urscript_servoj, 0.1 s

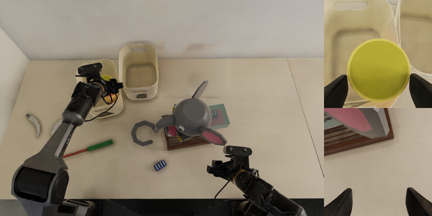R joints 52 45 -25 -21 48 64, 156 -200 145, 47 14 -87, -3 -98 -17, 57. L joints -14 96 -78 16 42 -31, 438 240 220, 59 7 -81, 17 -98 4, 68. Camera 21 8 915, 42 1 -91, 0 -100 -1
servoj([0.9002, 0.7778, -0.4341, -0.3680, 0.8446, 1.1193]) # right
rq_move(101) # right
servoj([-0.2471, 1.6705, -1.3535, 0.2735, 0.7336, -0.5374]) # left
rq_move(73) # left

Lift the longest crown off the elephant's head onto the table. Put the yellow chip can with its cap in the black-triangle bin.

rq_move(104) # right
servoj([-0.2480, 1.6992, -1.3123, 0.2750, 0.7367, -0.5500]) # left
rq_move(136) # left
